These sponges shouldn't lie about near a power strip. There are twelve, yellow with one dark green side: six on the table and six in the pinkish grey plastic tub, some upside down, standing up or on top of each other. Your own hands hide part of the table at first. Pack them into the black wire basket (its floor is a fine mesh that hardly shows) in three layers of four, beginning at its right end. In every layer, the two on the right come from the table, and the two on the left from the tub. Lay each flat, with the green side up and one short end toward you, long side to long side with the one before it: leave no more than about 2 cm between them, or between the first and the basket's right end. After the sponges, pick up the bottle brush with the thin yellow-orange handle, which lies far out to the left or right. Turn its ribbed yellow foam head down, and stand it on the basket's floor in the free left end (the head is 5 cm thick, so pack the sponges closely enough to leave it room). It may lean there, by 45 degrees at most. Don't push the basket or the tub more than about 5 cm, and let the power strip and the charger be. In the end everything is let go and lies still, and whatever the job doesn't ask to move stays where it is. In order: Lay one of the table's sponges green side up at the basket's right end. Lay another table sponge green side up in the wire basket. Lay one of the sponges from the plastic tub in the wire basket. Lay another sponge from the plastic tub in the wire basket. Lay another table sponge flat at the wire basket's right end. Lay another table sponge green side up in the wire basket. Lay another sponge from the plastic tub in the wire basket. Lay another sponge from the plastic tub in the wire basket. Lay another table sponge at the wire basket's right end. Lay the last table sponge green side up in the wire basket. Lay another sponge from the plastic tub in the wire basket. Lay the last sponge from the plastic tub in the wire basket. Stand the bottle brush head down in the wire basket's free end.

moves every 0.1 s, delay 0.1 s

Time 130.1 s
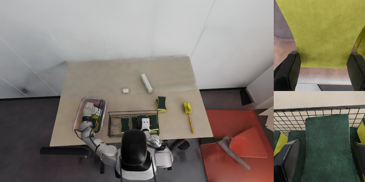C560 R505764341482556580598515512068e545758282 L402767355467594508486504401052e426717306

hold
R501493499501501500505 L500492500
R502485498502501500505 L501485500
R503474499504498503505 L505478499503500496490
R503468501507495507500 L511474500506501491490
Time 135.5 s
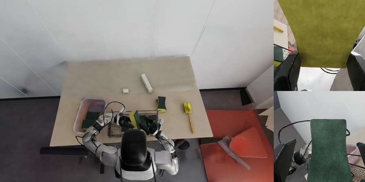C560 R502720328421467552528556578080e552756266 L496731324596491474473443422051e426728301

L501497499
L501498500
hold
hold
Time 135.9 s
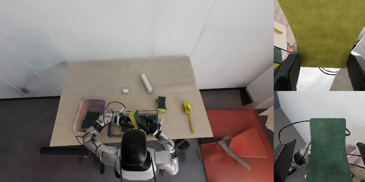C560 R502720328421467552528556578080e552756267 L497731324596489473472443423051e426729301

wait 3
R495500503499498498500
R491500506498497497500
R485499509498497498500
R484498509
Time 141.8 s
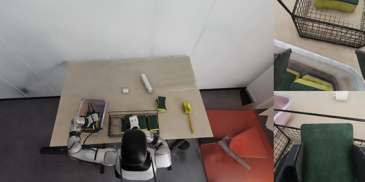C560 R482750342460545580592516536051e537753298 L433756334563575520525506403081e417708282

R502501502e493505493 L469498500503499512500
R503500504 L470498499502499512500
R503499503 L477498499502499509500
L479497499501499508500
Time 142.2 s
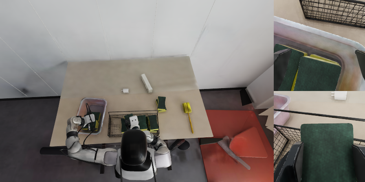C560 R482751342461545581592516535051e536754297 L425756334554581522523511403081e417708282

L481496499501499508500
L482496499501499507500
Re494503494 L484497498501499506500
Re493504494 L485497499501499506500
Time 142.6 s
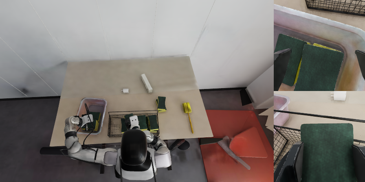C560 R482750343461545581592516536051e535754296 L420755334548584523522514403081e417708282

L486497498501499506500
L485497498501499506500
L487497498500499505500
L489499498500499504500
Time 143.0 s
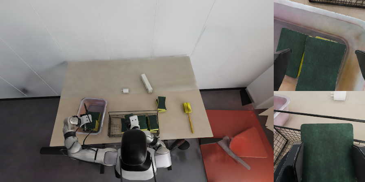C560 R482750343462545581592516535051e534755295 L417755334545586524521516404081e417707282

L493499499
L495499499
L495500499
L495500499
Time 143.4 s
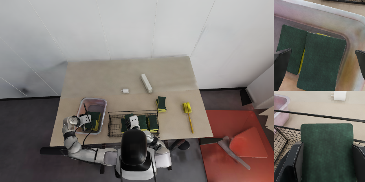C560 R482750343461545581592516535051e534755295 L416755334544587524520516403081e417707282

L495500499
L498500499
hold
hold
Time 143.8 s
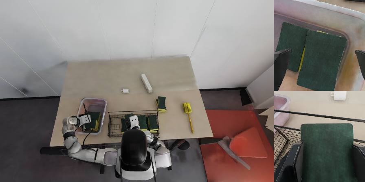C560 R482750343461545581592516535051e534755295 L415755333542587524521516404081e417707282

hold
hold
R502508503496503499490 L498498511501494501500
R505515505493507498490 L497497521502489502500
R507523507490509497490 L496497530503485503500
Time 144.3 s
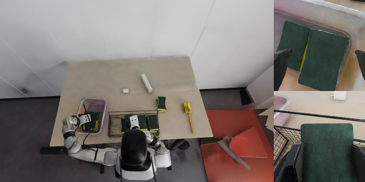C560 R483752343464548580593516532051e533755295 L414754337540587528527519405081e417708283

R508525507490510497490 L495499532503484503500
R506517505493507498490e494502495 L496501521502489502500e501507508
R506515504494507498490e493503494 L495501520502487503500
R505509502496504498490e498501498 L498501513502492502500e501503505
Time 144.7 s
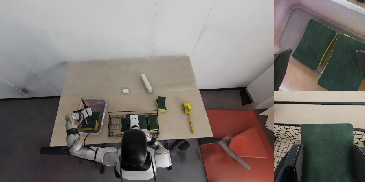C560 R485758345472555578596517522051e531756293 L413753345532587537540523411081e417710286

R506513502495505497490 L499501521503489502500
R505514501496505498490 L497501527504485503500
R503515501497505499490 L496500533506481503500
R502509500499503499490e501501499 L496502519503487503500e502505509
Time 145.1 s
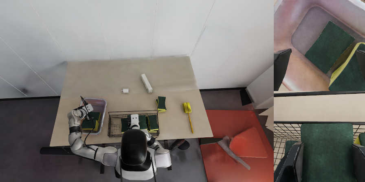C560 R487763346479560577598516514051e530757292 L412752355521585547556529422081e418712289

R499504500501502499490 L495504517503486503500
R499501499502502499490 L496502522505484504500
R504500500 L495502526508481504500
R508500499 L494503524508480504500
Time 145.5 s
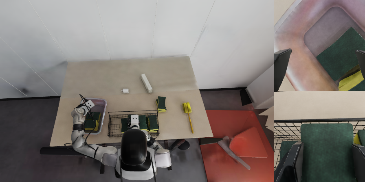C560 R488764346482560578598515511051e531757291 L409754362508583555569535436081e419714293

R510500500 L494503521509479503500
R511500500e503503493 L495500520511479503500
R503500499499499500517e496503493 L495499517511480502500
R497499500500500500517 L495501515511480502500
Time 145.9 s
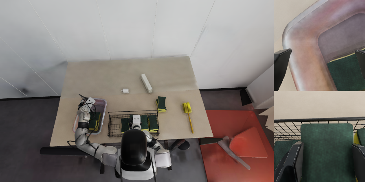C560 R491764346482560578598515511053e532757290 L407756367491578562580543458081e421718296

R495499500501500499512 L494501512512480501500
R497501500 L493500509512481501500
R497501499 L493498506513481501500
R498500499 L494498505514481501500
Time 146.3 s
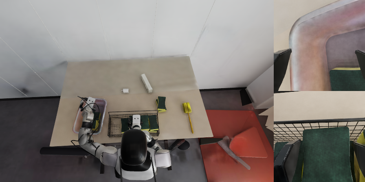C560 R490764346483559579598515510067e530758289 L403758370473570566586548484081e423724298

R498500499 L494497503514481500500
R497500499 L493495501514481500500
R498500499 L493494498514481500500
L495495495514482500500
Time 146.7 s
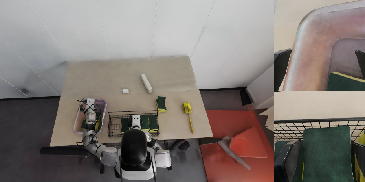C560 R490764346482559579598515511067e530758289 L400760369456561567587548513081e426732298

L495494493515482500500
L495493492515481500500
L496492490515481499500
L497491488514481499500
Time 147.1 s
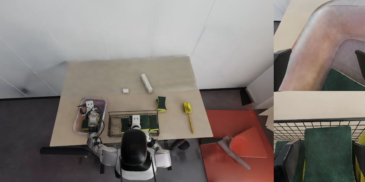C560 R490764346482559579598515511067e530758289 L398761366442552562581543540081e431741297

L497490485513480499500
L498490484513480499500
L499490482512480499500
L501490481512480499500
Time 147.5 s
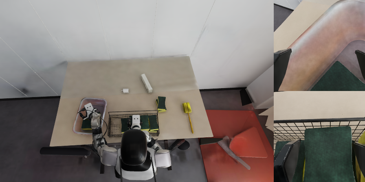C560 R490764346482559579598515511067e530758289 L397761359429547552569533565081e438747297

L503489481511480498500
L505489481511481498500
L507488482510481497500
L509487482510481497500
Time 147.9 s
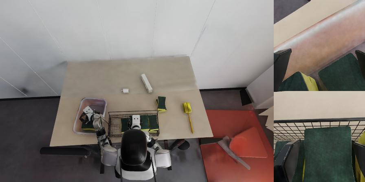C560 R490764346482559579598515511067e530758289 L397761351419547536551523583081e445751298

L510486483510481496500
L511488483509481496500
L513488484508482495500
L514488486507483495500
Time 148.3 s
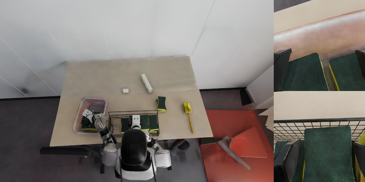C560 R490764346482559579598515511067e530758289 L399759342416551517526511596081e454752302

L511488493505490498500
L510489495504492499500e521493512
L511489496504493499500e522491513
L511489496504493498500
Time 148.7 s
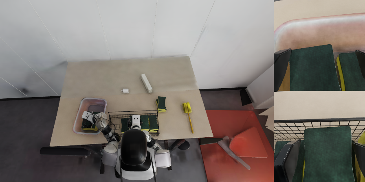C560 R490764346482559579598515511067e530758289 L402758338417556507513506599081e459750305

L507489497503495501500
L509489501503497501500
L510488502503497500500
L510488502504496499500e517488511
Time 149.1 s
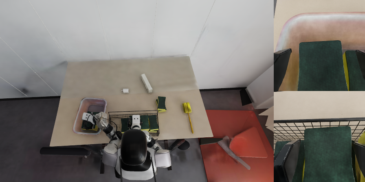C560 R490764346482559579598515511067e530758289 L403758335419559499503505600081e463748308

L510489501503496499500e519488511
L508490501502498501500
L505489503502500503500
L505489508503502504500
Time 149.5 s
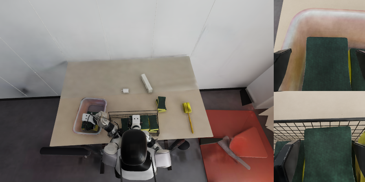C560 R490764346482559579598515511067e530758289 L404758332421562494496504600081e467745310

L505489510503503503500
L505489511503504503500
L506489510502504503500
L504490508502503503500
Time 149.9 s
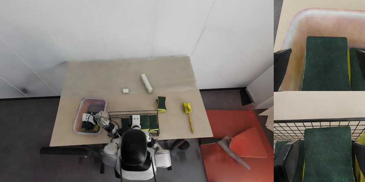C560 R490764346482559579598515511067e530758289 L405757334421561496497503600081e467745311

L502493505502502502500
L501497503
L501499502
hold
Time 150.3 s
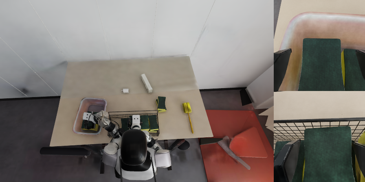C560 R490764346482559579598515511067e530758289 L406755335420559498499502600081e467745311

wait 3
L495509499500500498500
L490516499500500496500
L490516498500499495500
L492517497500499496500
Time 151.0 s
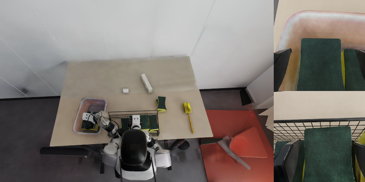C560 R490764346482559579598515511067e530758289 L404758335421562498499501600081e466746310

L493516497500499496500
L492515498500500497500
L493513498
L494512497e499501499
